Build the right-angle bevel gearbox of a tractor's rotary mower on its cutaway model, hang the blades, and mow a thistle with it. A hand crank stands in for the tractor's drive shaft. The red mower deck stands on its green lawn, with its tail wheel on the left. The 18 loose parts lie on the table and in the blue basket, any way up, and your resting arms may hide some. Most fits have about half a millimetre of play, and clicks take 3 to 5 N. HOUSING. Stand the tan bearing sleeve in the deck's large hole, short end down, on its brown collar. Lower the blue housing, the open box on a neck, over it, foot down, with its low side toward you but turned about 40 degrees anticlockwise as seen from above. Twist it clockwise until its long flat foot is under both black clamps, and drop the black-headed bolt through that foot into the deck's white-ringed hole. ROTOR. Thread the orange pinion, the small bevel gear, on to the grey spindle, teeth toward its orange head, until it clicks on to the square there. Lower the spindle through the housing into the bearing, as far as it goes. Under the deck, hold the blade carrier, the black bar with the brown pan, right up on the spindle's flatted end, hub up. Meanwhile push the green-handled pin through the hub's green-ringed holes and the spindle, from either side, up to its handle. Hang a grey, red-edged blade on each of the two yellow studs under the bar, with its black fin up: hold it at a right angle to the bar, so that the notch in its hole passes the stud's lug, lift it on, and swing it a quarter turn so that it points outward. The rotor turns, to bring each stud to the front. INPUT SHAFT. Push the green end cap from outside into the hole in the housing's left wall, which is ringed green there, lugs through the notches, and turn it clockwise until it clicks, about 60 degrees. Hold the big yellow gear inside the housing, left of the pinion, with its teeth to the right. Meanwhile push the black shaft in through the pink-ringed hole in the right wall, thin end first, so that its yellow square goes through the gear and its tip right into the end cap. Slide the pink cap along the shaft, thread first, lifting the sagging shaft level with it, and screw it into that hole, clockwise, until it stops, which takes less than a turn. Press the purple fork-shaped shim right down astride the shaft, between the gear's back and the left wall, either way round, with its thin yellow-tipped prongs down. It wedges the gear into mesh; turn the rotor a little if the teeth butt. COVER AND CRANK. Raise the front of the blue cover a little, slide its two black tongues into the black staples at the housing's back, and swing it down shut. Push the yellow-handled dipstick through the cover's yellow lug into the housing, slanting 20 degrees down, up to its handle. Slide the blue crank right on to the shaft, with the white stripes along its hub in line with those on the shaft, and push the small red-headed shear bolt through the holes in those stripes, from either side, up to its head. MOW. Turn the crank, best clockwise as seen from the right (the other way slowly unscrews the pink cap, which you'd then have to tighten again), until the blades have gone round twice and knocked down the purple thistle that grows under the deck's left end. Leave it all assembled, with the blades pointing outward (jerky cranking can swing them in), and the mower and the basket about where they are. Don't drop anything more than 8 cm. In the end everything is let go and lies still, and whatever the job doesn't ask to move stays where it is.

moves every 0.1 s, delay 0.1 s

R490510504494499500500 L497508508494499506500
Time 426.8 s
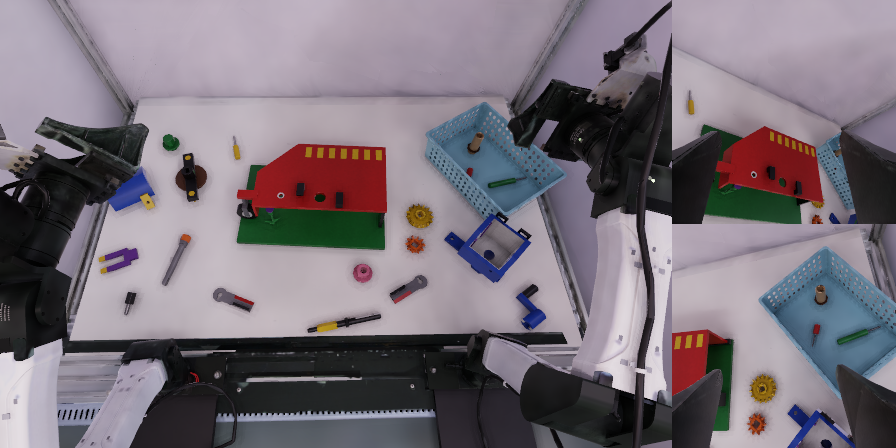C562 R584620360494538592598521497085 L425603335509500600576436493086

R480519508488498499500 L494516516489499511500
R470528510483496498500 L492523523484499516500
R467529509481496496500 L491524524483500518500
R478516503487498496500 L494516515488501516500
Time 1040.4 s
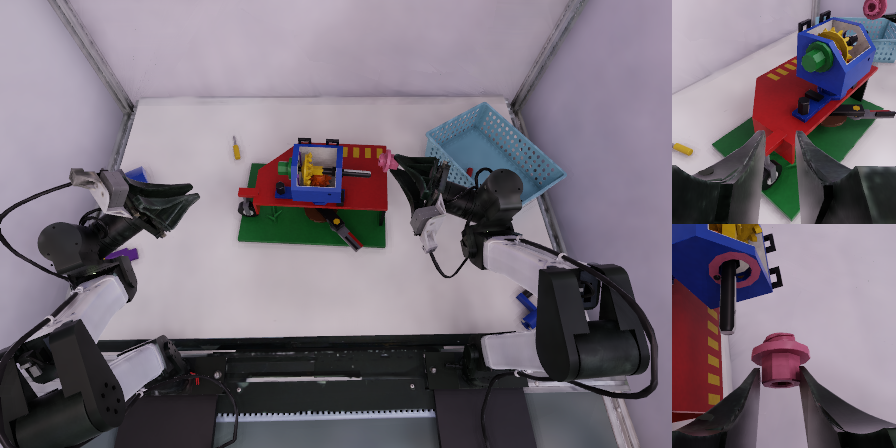C562 R528653359406496535512403520028 L434647343576487563564500423020

R503510495513495497490
R503507495513496498490
R504510496510496498490
R499513496508496498490
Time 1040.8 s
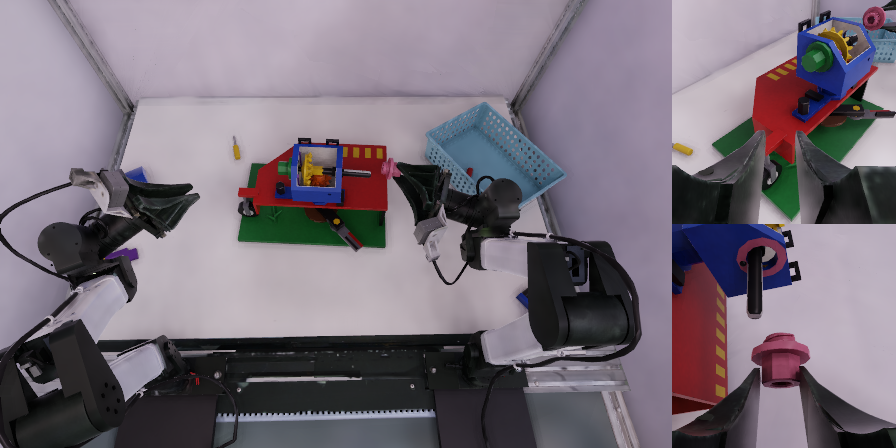C562 R530658358405495532509401512028 L434647343576487563564500423020

R495508496508496498490
R493506495507497498490
R494506497505498499490
R492503498504498499490
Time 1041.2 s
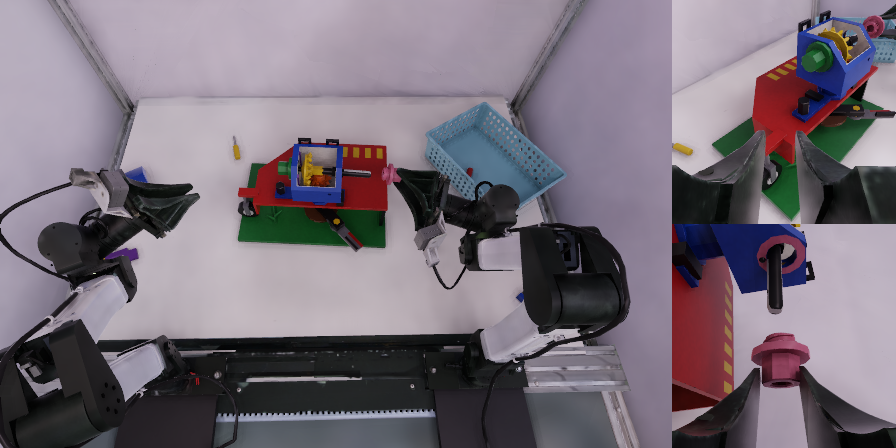C562 R530660358405495530508401507028 L434647343576487563564500423020

R489501499503498500490
R486500499
R487500500
R491500502
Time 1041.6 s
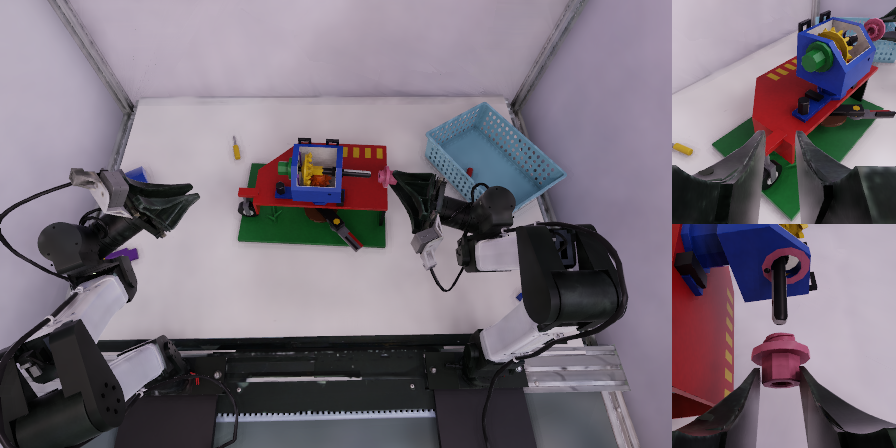C562 R527660356404495528507400506028 L434647343576487563564500423020

R495501503
R497501504
R498501503
R497501503
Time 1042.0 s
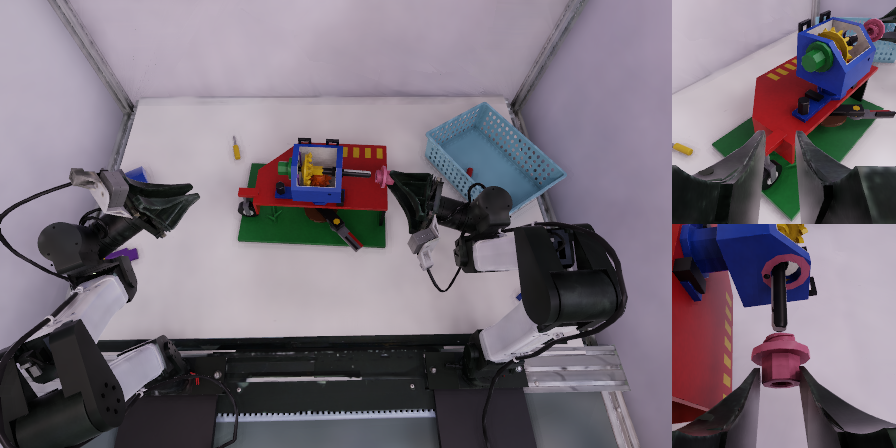C562 R526660357404495528507400505028 L434647343576487563564500423020

R497501503
R498501503
R499500502
R500498502
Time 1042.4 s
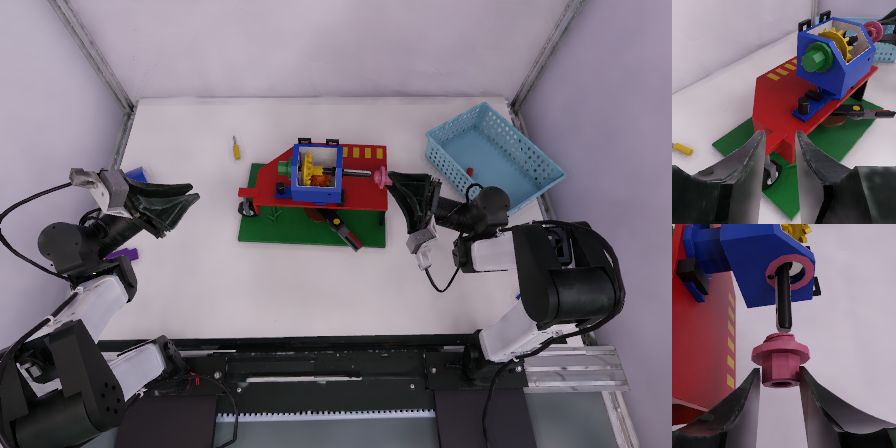C562 R526661357404495529507400506028 L434647343576487563564500423020

R500496501
R500497501
R499498500
R499498501
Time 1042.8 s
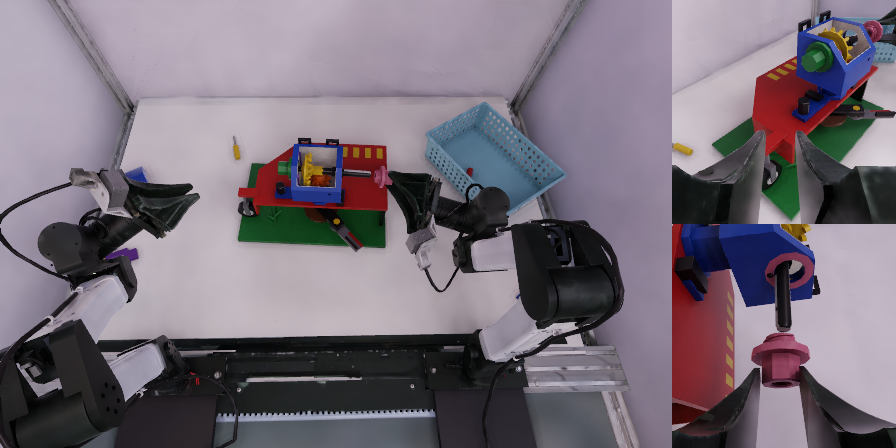C562 R526661357404494529507400505028 L434647343576487563564500423020

R499498501
hold
R500498501
hold
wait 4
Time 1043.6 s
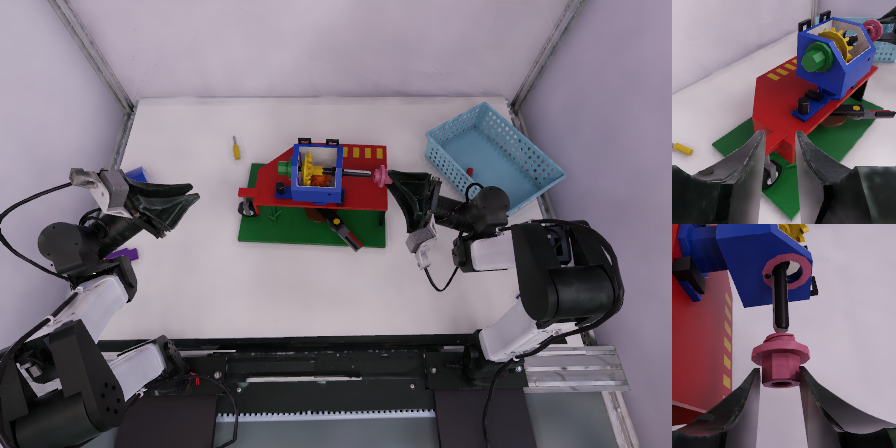C562 R526660357404494528507400505028 L434647343576487563564500423020

hold
R497500501
R495499501
R494499502
R496500502
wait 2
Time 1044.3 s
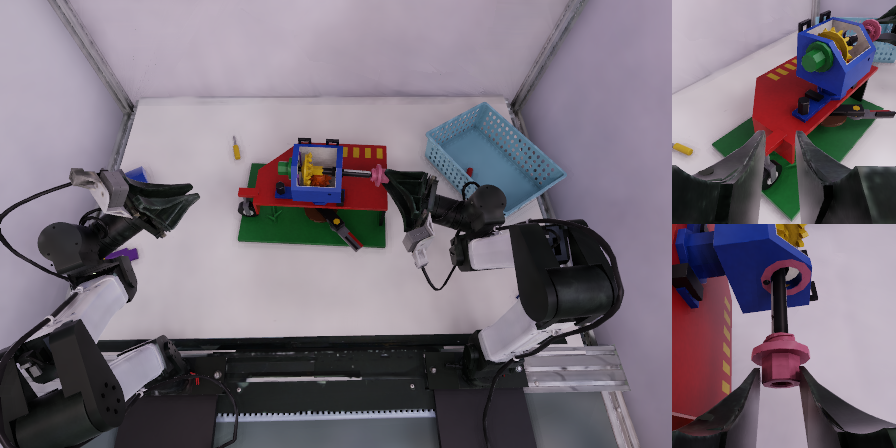C562 R524660358404494528508400505028 L434647343576487563564500423020

hold
hold
hold
hold
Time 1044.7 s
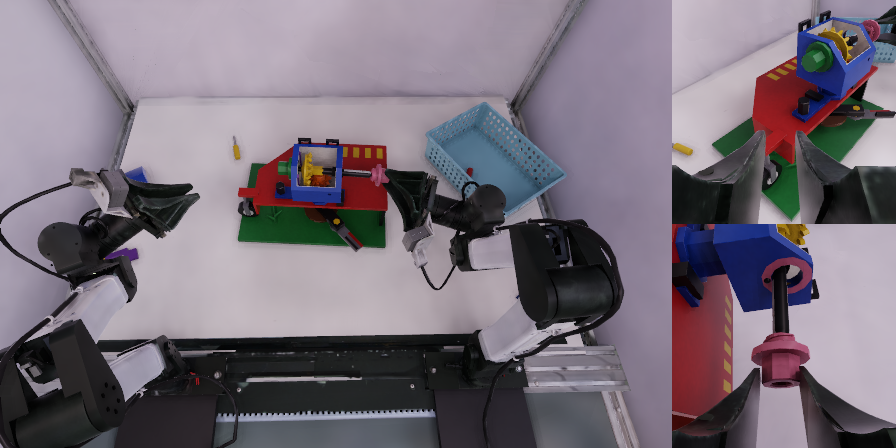C562 R524660358404494529508400506028 L434647343576487563564500423020

hold
hold
hold
R500498499500501500490
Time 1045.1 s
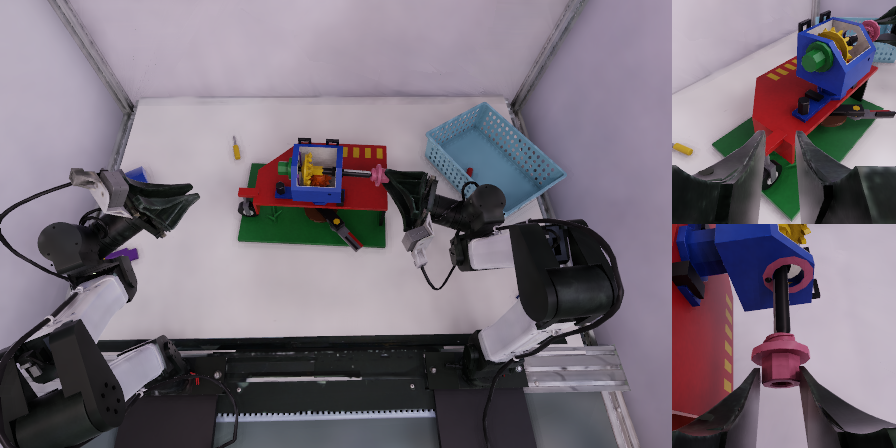C562 R524661358404494529507400506028 L434647343576487563564500423020

hold
R500498499
hold
hold
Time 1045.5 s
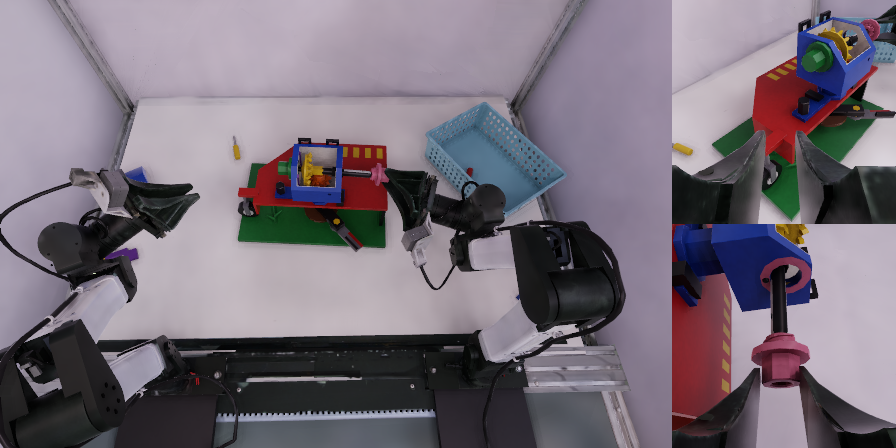C562 R524660358405494529507400505028 L434647343576487563564500423020

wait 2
R497501499
R494500500
R492501499
R492501500
R495500500
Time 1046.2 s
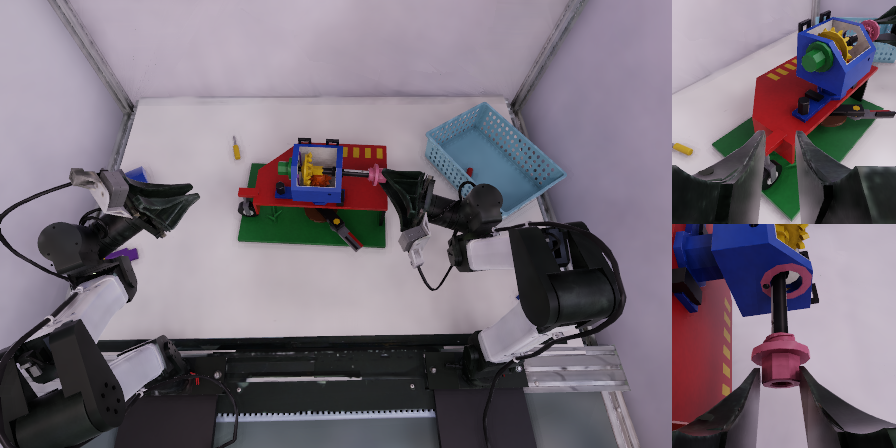C562 R522660357404495529507400506028 L434647343576487563564500423020

R498500501
hold
hold
hold
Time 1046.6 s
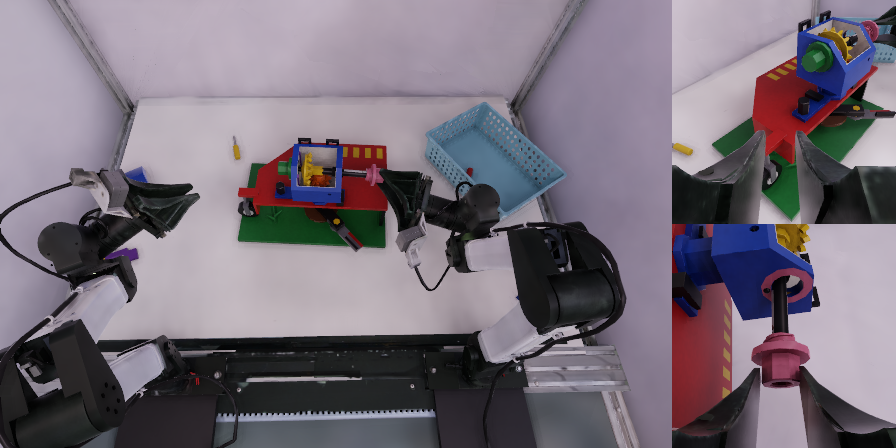C562 R521660358405495529507400506028 L434647343576487563564500423020

hold
R497494502501501498490
R494488503501501497490
R490484503501502495490
R488483503500502493490
R486494503498502494490
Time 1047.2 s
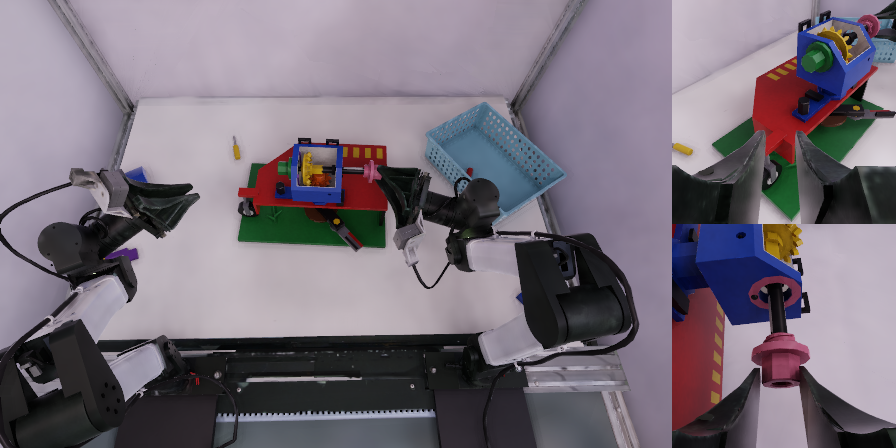C562 R520656358405498532504400505028 L434647343576487563564500423020

R481498501499500496490
R481500500
R478499498501496499490
R476499496501495499490
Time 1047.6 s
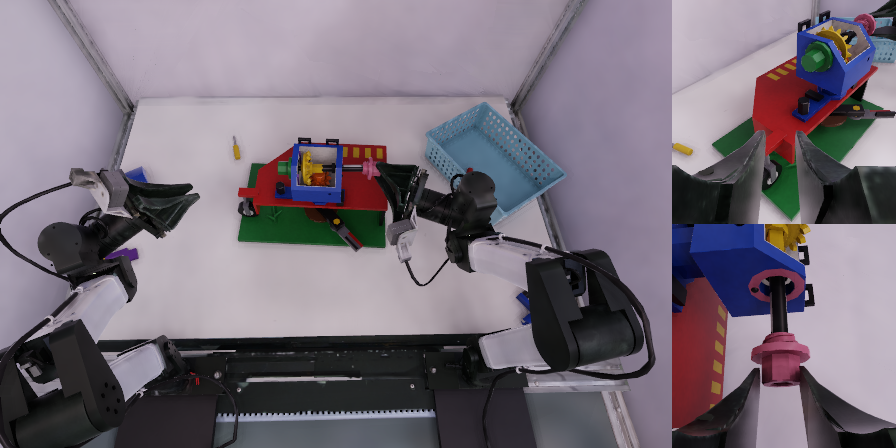C562 R519657359407502537501400507028 L434647343576487563564500423020

R475499495500494500490
R476500495500494500490
R476499495500493500490
R482501498500495500490
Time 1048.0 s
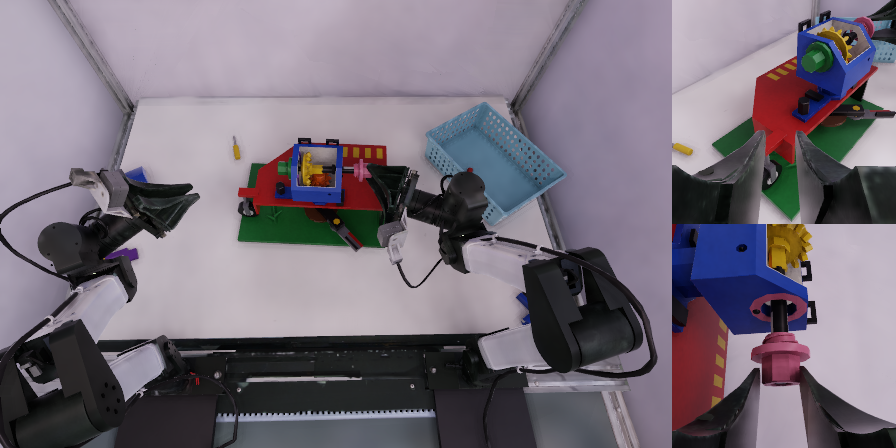C562 R513657358407503536500400507028 L434647343576487563564500423020

R486501499500496500490
R489501498501496500490
R491500498501496500490
R493500498501496500490
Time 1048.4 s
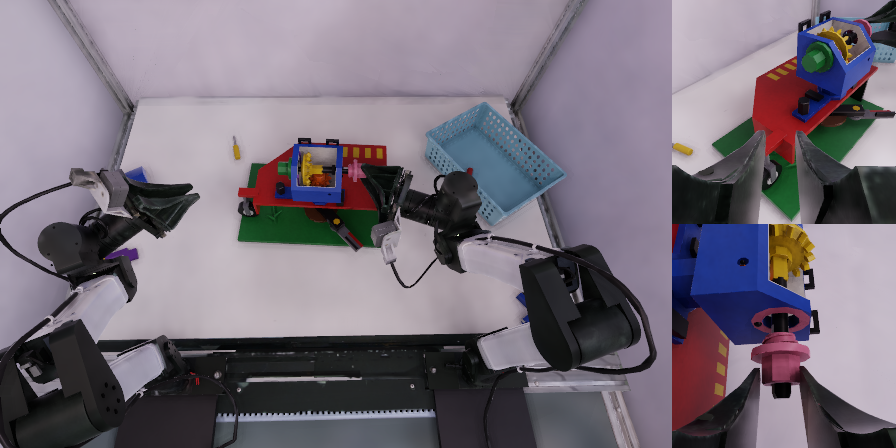C562 R512657358407503536499400507028 L434647343576487563564500423020

R493500499501496500490
R493500499501496500490
R494500498501496500490
R496500497501496500490
R496499496501497501490
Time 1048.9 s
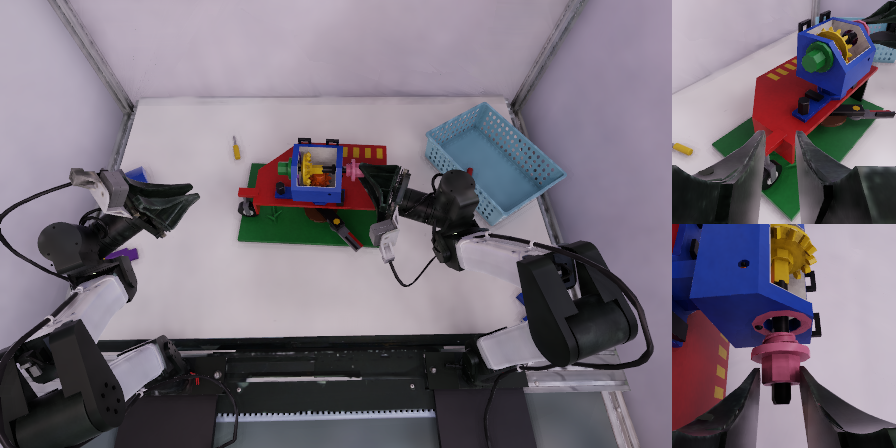C562 R511657359406503535499400507028 L434647343576487563564500423020

R497499496500497501490
R497499496
R498499496
R498499497
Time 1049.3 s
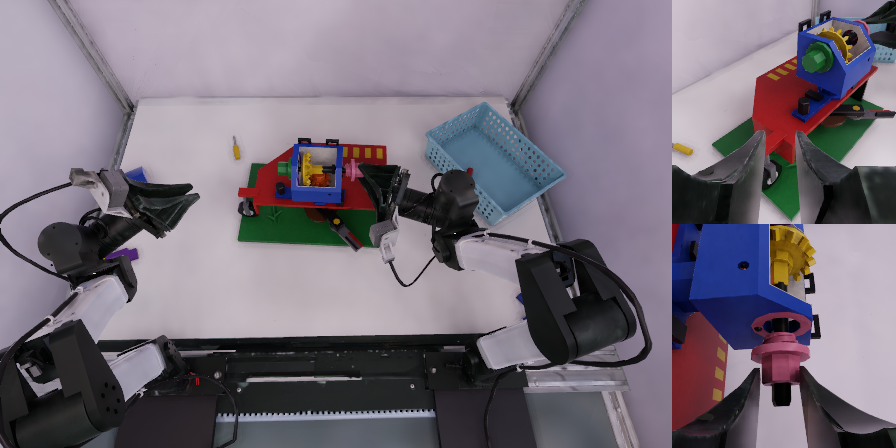C562 R510657359406503534499400506028 L434647343576487563564500423020

R498500497
R498500497
R498500497
R499500497
R499500498
R499500498
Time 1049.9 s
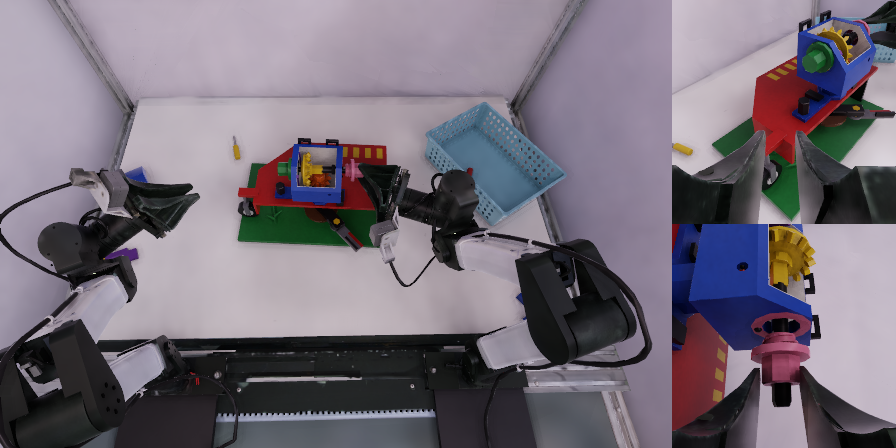C562 R510657359406503534500400507028 L434647343576487563564500423020

R499500498
R499500498
R499500498
R499500498
R499500498
R499500498
R499500498
R499499497500503499490
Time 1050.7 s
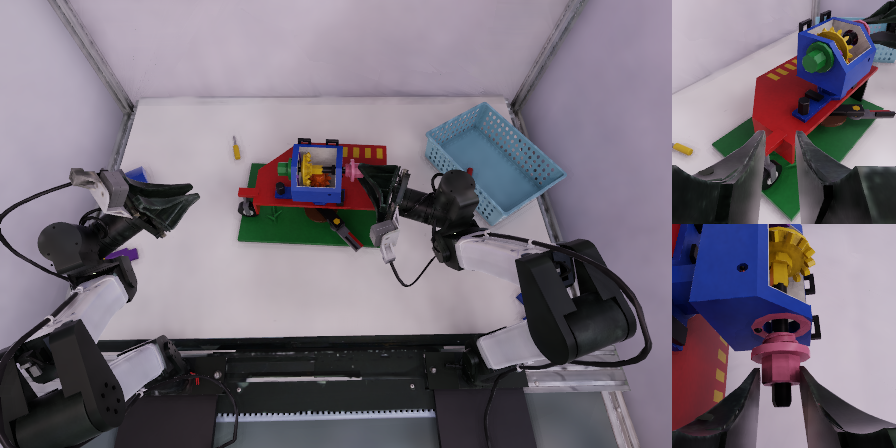C562 R510657358406503533500400507028 L434647343576487563564500423020

R499498496500508499490
R497498497500508499490
R496499497500508499490
R499500500500506499490
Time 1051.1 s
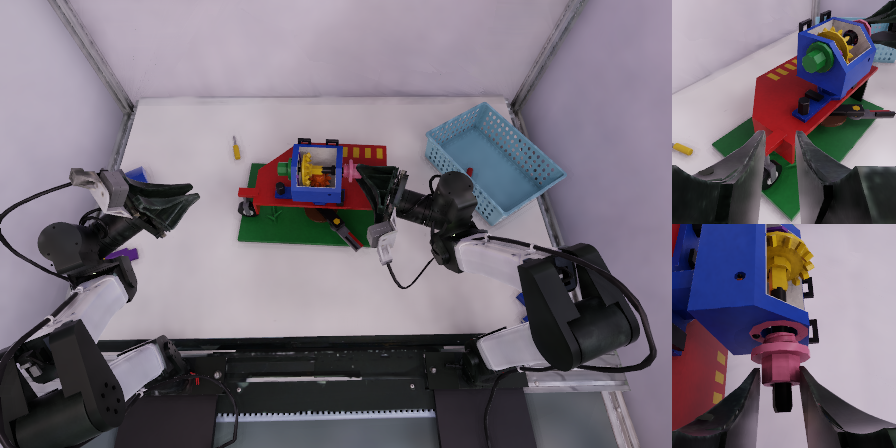C562 R509656357406503535500400507028 L434647343576487563564500423020

R502501501500506499490
R503501501500505500490
R504500501500505500490
R504500501500505500490
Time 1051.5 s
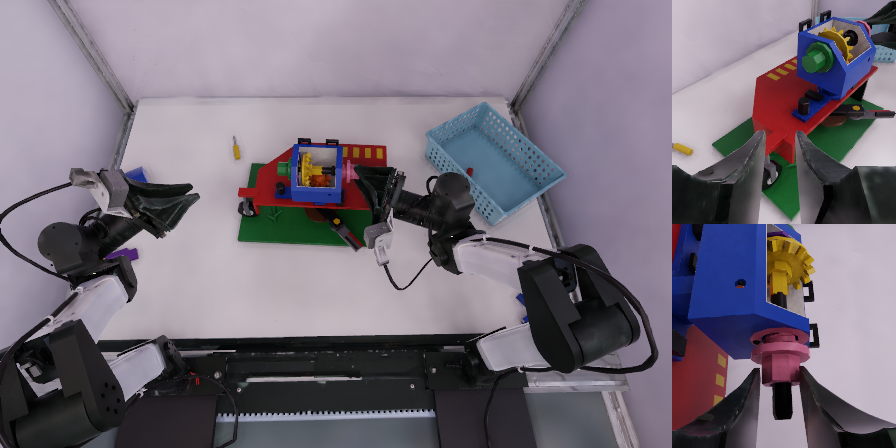C562 R508656357406503535500400508028 L434647343576487563564500423020

R504500501500505499490
R504500502500504500490
R503500502500503500490
R503500503
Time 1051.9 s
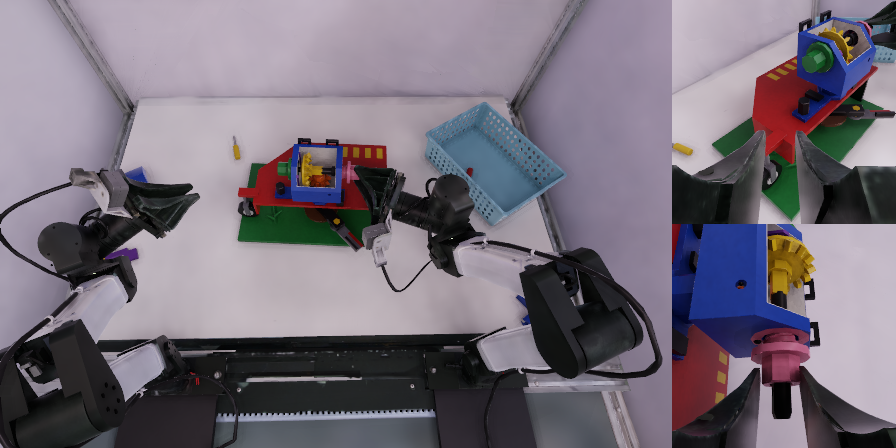C562 R508656357407504537499400508028 L434647343576487563564500423020

R503500503
R503500503
R503500503
R503500503
R503500503
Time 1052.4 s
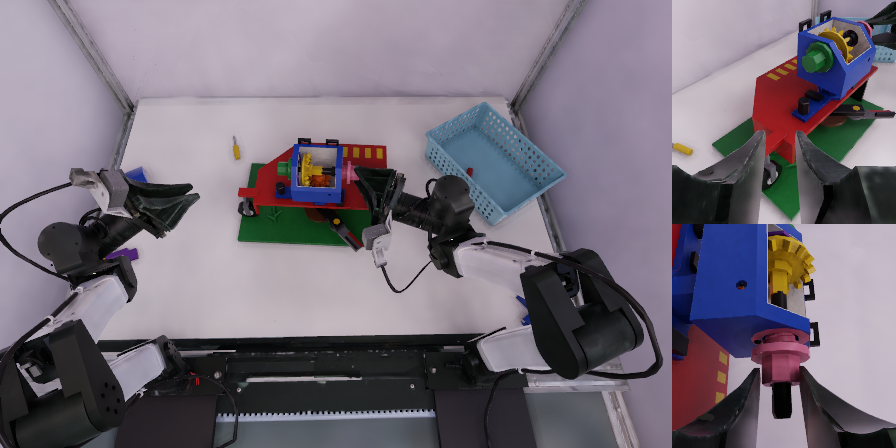C562 R508656357407503538500400508028 L434647343576487563564500423020

R502500503
R502500503
R502500503
R502500503
R502501503
R502501502
R502500502
R502500502
R501501502
R501501502
R501501502
R501501502
R501501502
R503502502
R506502503
R507502503
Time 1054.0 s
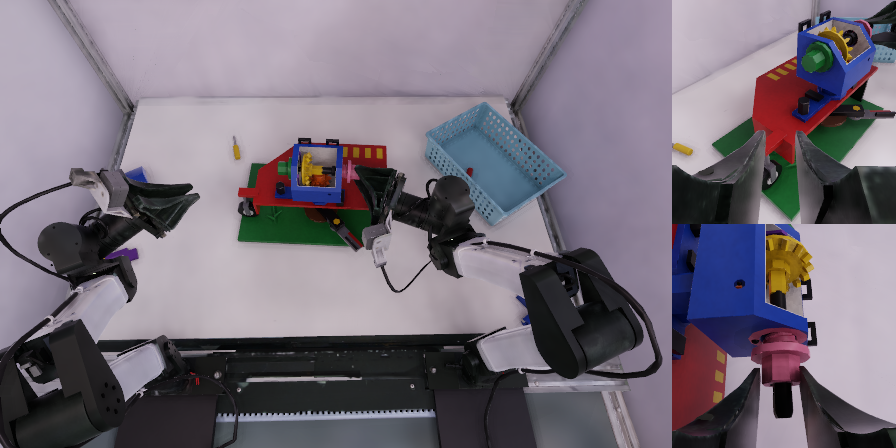C562 R509656357408503538500400507028 L434647343576487563564500423020

R503502502
R497502501
R496502500
R497501501
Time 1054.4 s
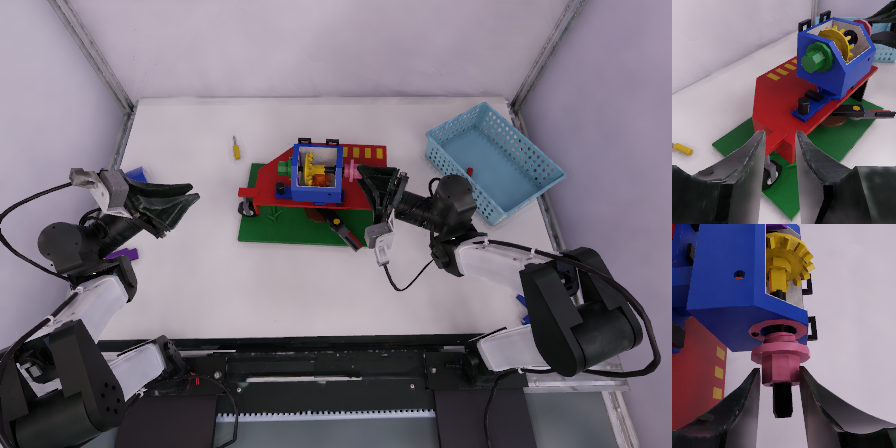C562 R510657358408503538500400507028 L434647343576487563564500423020

R498500501
R498500500
R498500500
R498500501
R498500501
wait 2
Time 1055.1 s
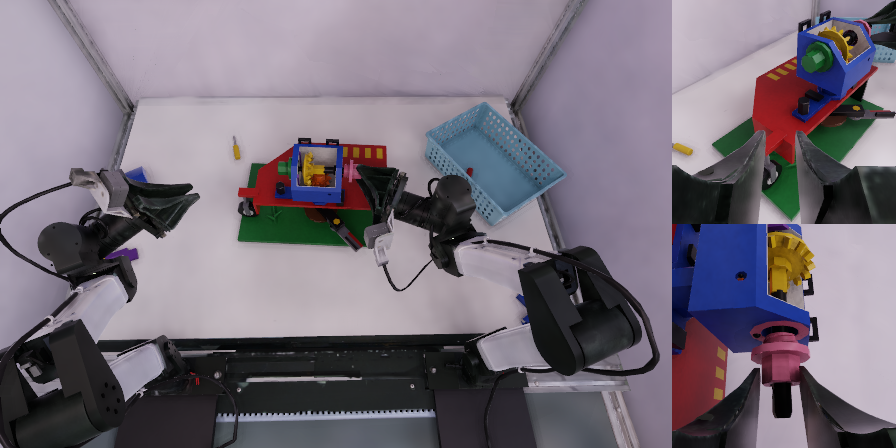C562 R509657358408503538500400507028 L434647343576487563564500423020

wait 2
R497500501
R495500501
R494499501500499500490
R493499502
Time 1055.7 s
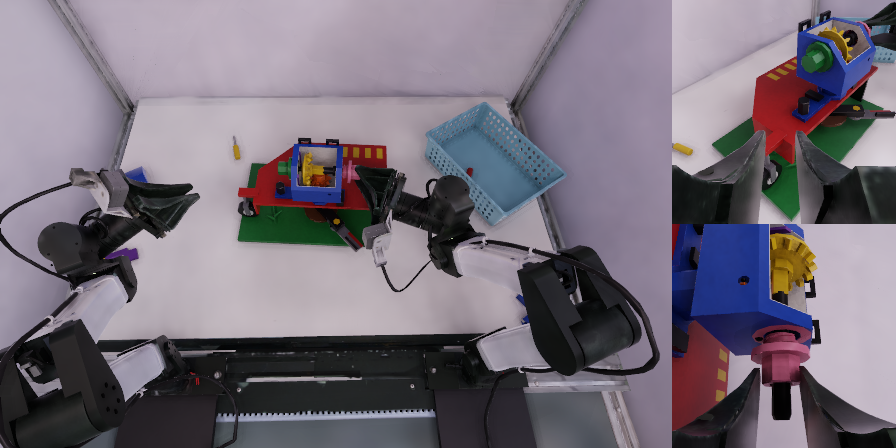C562 R508657357408503538500400508028 L434647343576487563564500423020

R495499502
R496499501
R497500501
R498500501
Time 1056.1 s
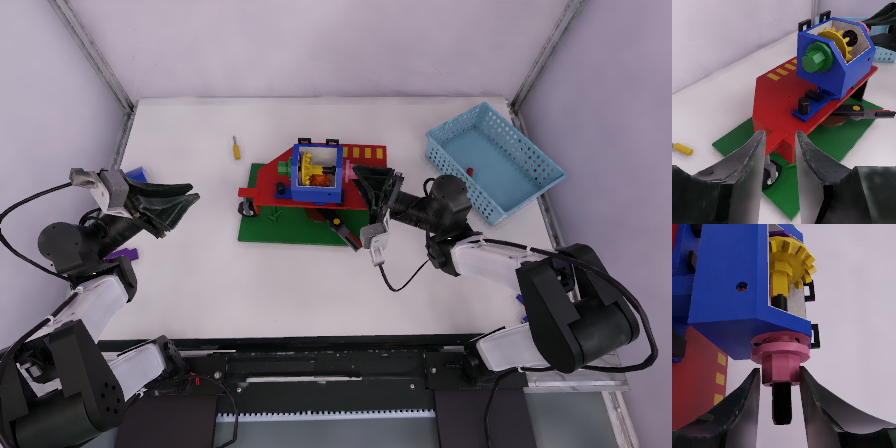C562 R507657358408503538500400507028 L434647343576487563564500423020

hold
hold
hold
hold
hold
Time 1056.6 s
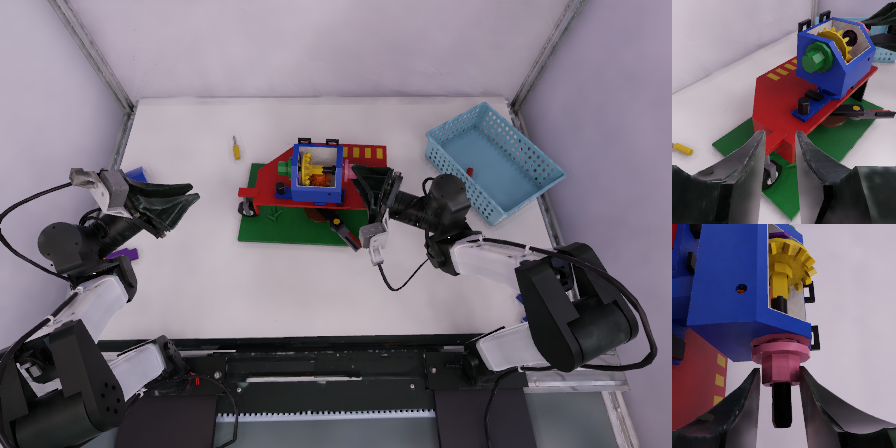C562 R507657358407503538500400507028 L434647343576487563564500423020

R498501498492498501490
R496501496485496502490
R498501497478497502490
R500501499472498502490
R501501499469499502490
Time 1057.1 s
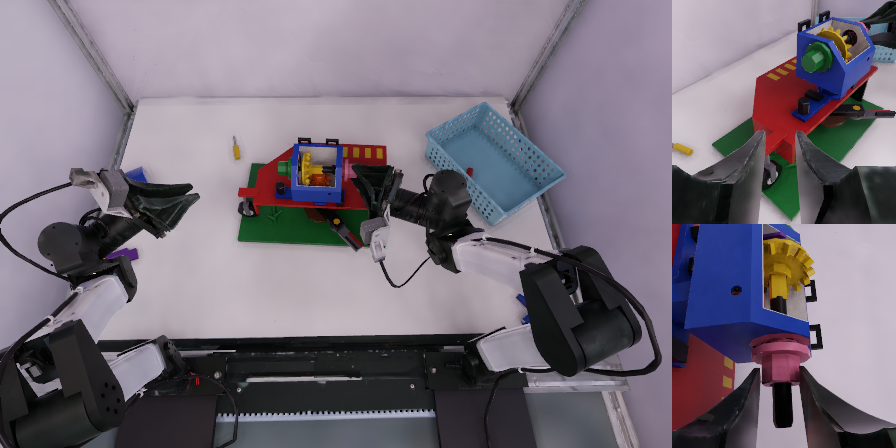C562 R507656358407507536501402520028 L434647343576487563564500423020

R501501499468500502490
R501501499468500502490
R501502499469500502490
R500502500469501502490
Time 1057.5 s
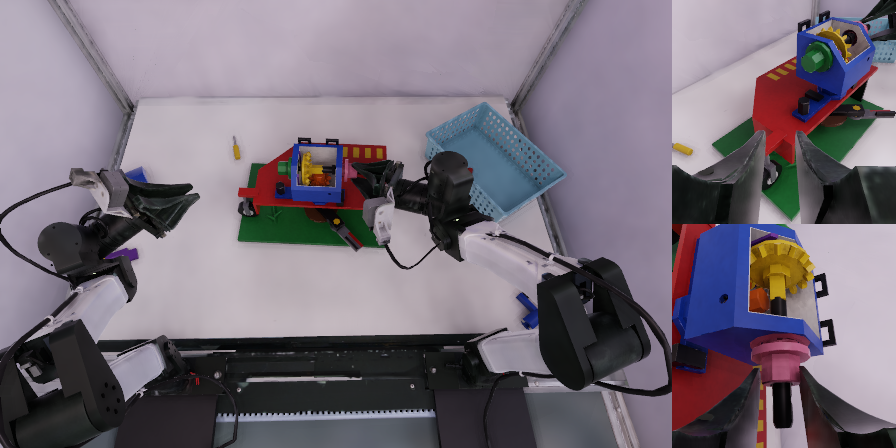C562 R507656358406515532502412548028 L434647343576487563564500423020

R500503501470501502490
R499502501470501501490
R499502502471501501490
R499502503472501501490
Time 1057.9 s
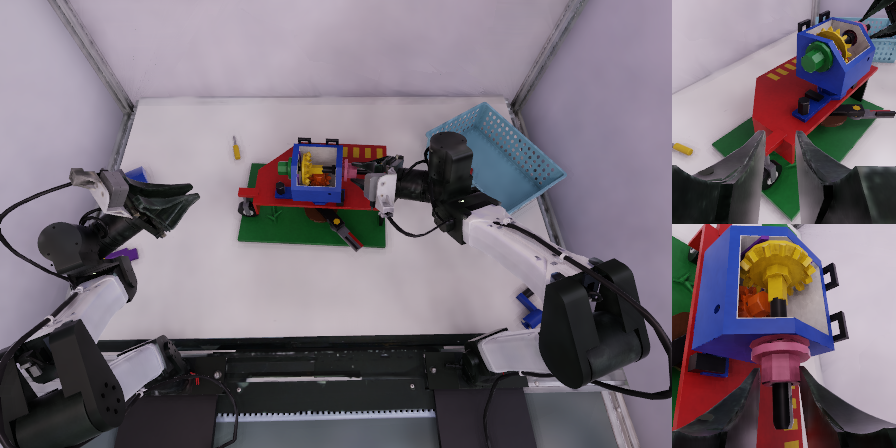C562 R507655359406523527503430571028 L434647343576487563564500423020

R498501503474501502490
R498502503474501502490
R498501503474500502490
R499502504474500502490
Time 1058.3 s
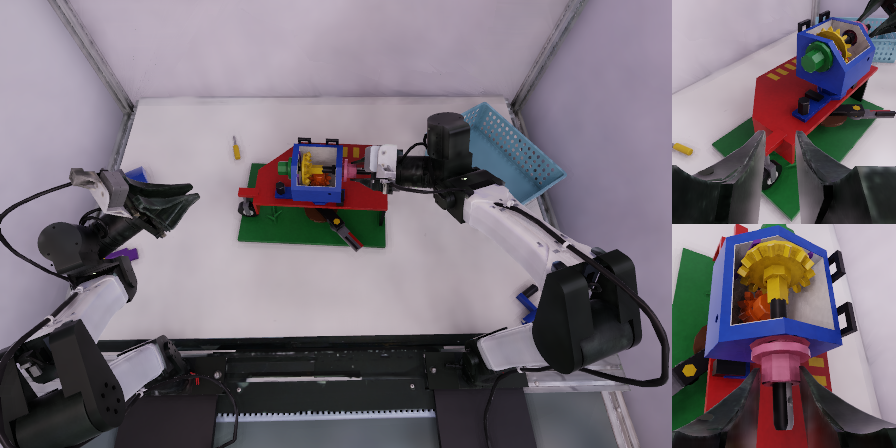C562 R507655359406529521505452588028 L434647343576487563564500423020

R499502504474500502490
R499503504474500502490
R499503504474500502490
R499503504474500502490
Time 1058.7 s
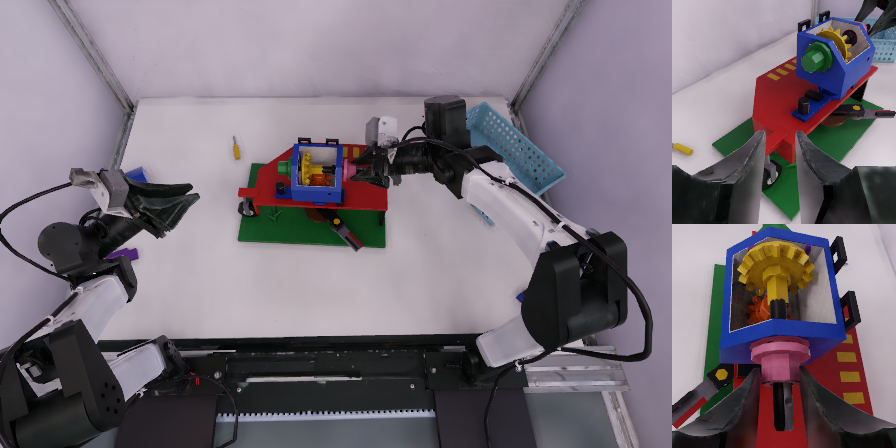C562 R507655360406532512505479598027 L434647343576487563564500423020

R499503504474500502490
R499503504475500502490
R499504504475500502490
R499504504475500502490
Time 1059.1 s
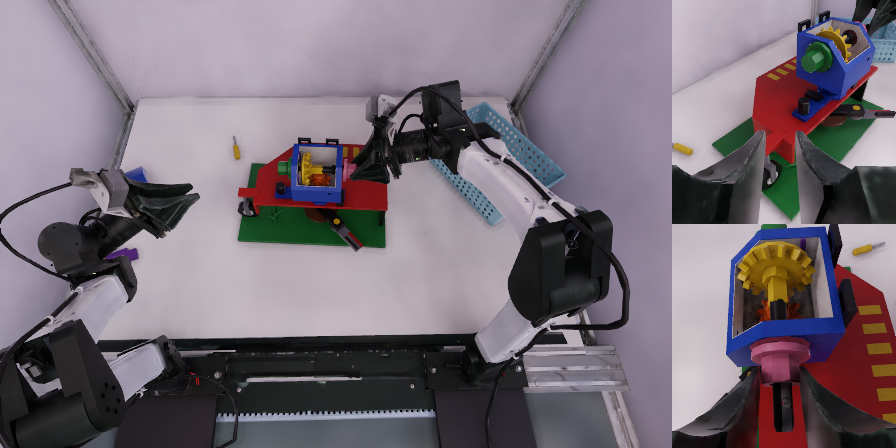C562 R507655361406533503506508600027 L434647343576487563564500423020

R499504504475500502490
R499504504475500502490
R499504504475500502490
R499505503475500503490
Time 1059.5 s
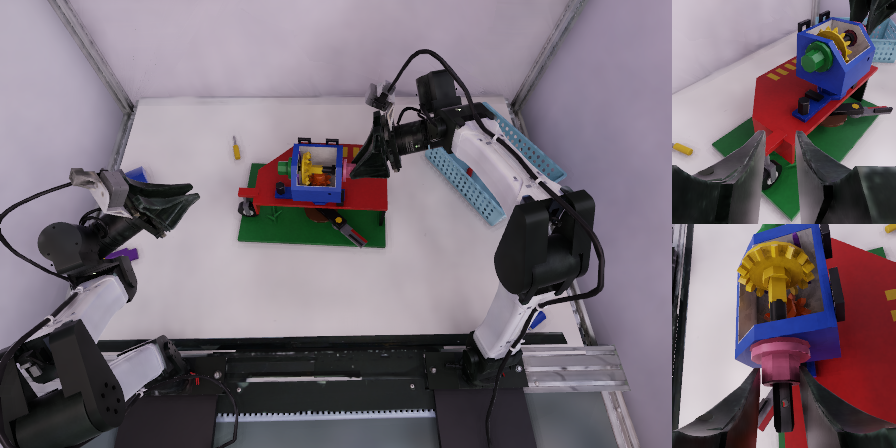C562 R507655361405532494506535593027 L434647343576487563564500423020

R499505503475500503490
R499505503475500502490
R499505503474500502490
R498505503473500502490
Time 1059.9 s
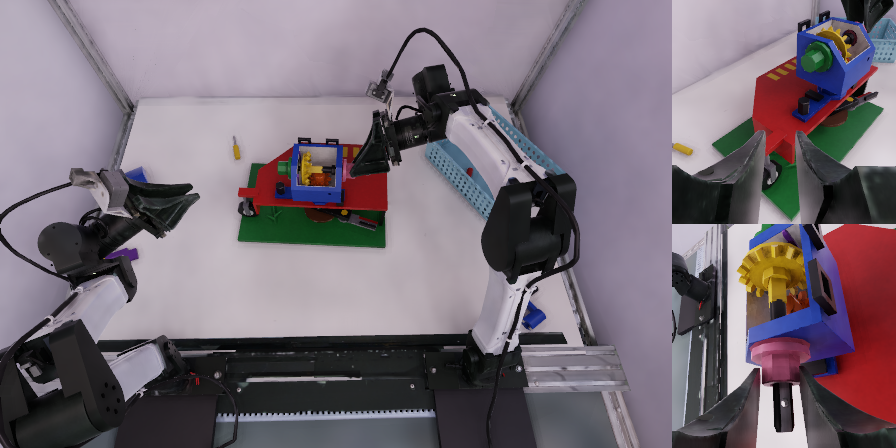C562 R507655362405527486506559580027 L434647343576487563564500423020

R498506503474500503490
R498506502474499503490
R498506502474499503490
R498506501474499503490
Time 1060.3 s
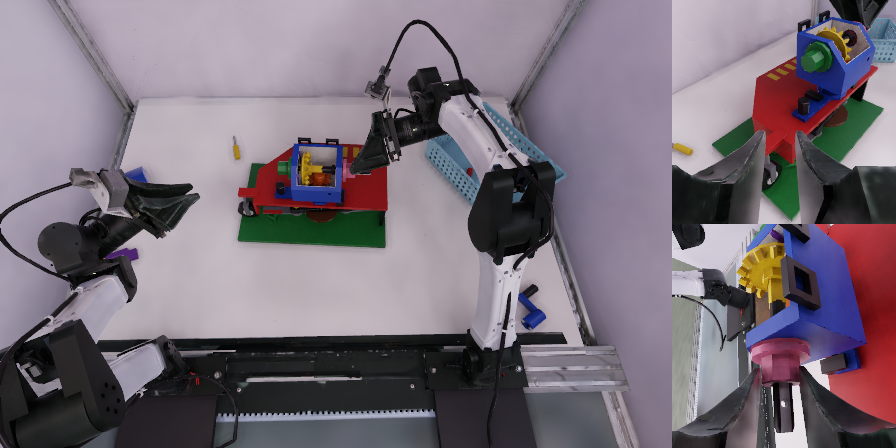C562 R506655362405522480506580559027 L434647343576487563564500423020

R498507501475499504490
R498506501484499503490
R498505500492499503490
R498505500
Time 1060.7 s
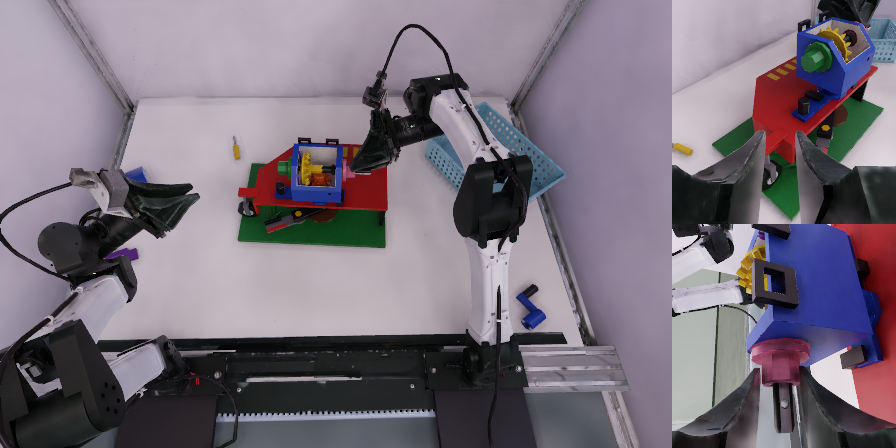C562 R506656362404516475505592539027 L434647343576487563564500423020

R498505500502500502490
R498504500
R498505500
R498505500503499502490
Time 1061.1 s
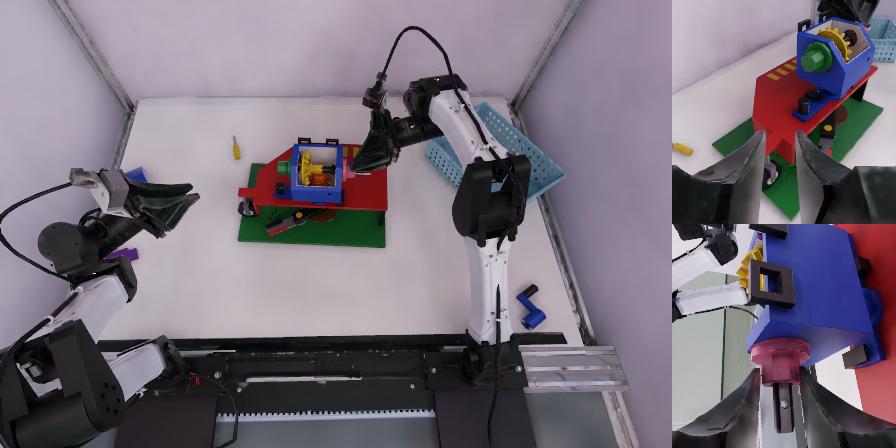C562 R506656362404515476505592538027 L434647343576487563564500423020

R498505500504499502490
R498504500504499502490
R498504500504499502490
R498504500504499502490
R498504500504499502514
R498505500504499502511
R498504500504499502510
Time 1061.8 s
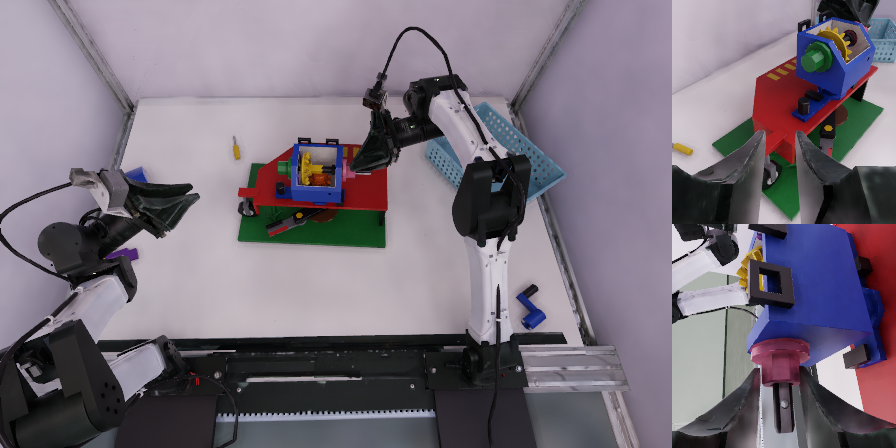C562 R506657363404516476505592539038 L434647343576487563564500423020

R498503499
R500502498
R500501498
R500500496502500499500
